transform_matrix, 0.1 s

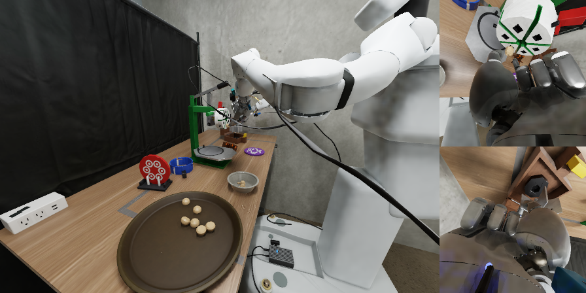R 585 -505 118, 23 27 -93, -88 46 -8, 0, tips -13 -152 237, -13 -160 237, -3 -140 142, 17 -141 135, 35 -148 125. L 502 7 244, 76 -8 -65, -11 -99 0, 30, tips -60 145 223, -59 185 224, -30 149 127, -9 151 124, 10 157 116. Camera 279 780 407, 33 -88 -34, -94 -35 -1
right matrix: -0.406 -0.884 0.230 0.585 -0.846 0.459 0.271 -0.505 -0.346 -0.084 -0.935 0.118; gripper: 0.000; thumb: -0.013 -0.152 0.237; index: -0.013 -0.160 0.237; middle: -0.003 -0.140 0.142; ring: 0.017 -0.141 0.135; little: 0.035 -0.148 0.125
left matrix: 0.641 -0.108 0.760 0.502 -0.074 -0.994 -0.080 0.007 0.764 -0.005 -0.645 0.244; gripper: 0.030; thumb: -0.060 0.145 0.223; index: -0.059 0.185 0.224; middle: -0.030 0.149 0.127; ring: -0.009 0.151 0.124; little: 0.010 0.157 0.116

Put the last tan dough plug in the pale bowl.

right matrix: -0.405 -0.884 0.233 0.585 -0.845 0.460 0.273 -0.504 -0.348 -0.086 -0.933 0.119
left matrix: 0.644 -0.109 0.758 0.515 -0.071 -0.994 -0.083 0.005 0.762 0.000 -0.647 0.236; gripper: 0.033; thumb: -0.060 0.146 0.223; index: -0.059 0.184 0.224
